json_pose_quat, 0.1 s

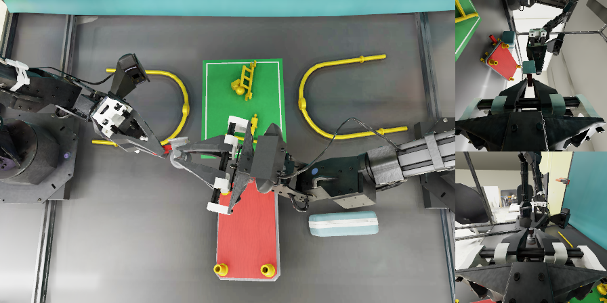R -28 99 204, 20 98 5, 98 -20 -1, 11. L -13 142 177, -50 -87 0, 1 0 100, 11. Camera -134 3 680, 23 5 -97, 2 -100 -4
{"right": {"position": [-0.028, 0.099, 0.204], "rotation": [0.462, -0.537, -0.431, -0.559], "gripper": 0.011}, "left": {"position": [-0.013, 0.142, 0.177], "rotation": [0.683, 0.684, -0.177, -0.186], "gripper": 0.011}}

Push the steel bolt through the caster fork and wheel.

{"right": {"position": [-0.029, 0.099, 0.201], "rotation": [0.435, -0.557, -0.400, -0.583], "gripper": 0.000}, "left": {"position": [-0.012, 0.142, 0.176], "rotation": [0.682, 0.685, -0.176, -0.185], "gripper": 0.000}}
